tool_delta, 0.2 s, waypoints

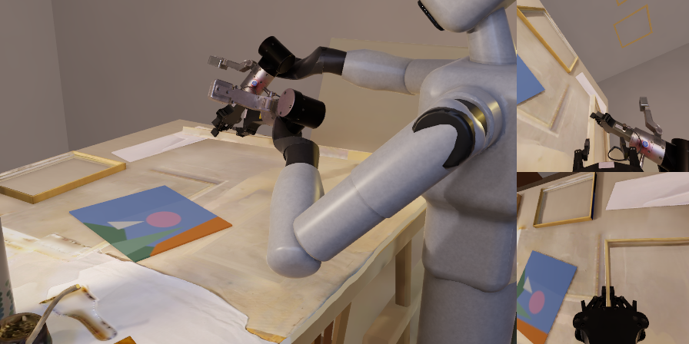R -109 393 1437, -62 79 5, 46 31 83, 7. L -40 319 1306, -50 25 83, 22 -89 40, 58. Camera 512, 0 33 94, 100 0 0

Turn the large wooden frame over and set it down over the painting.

R530487461514502509493 L477502513500500500499
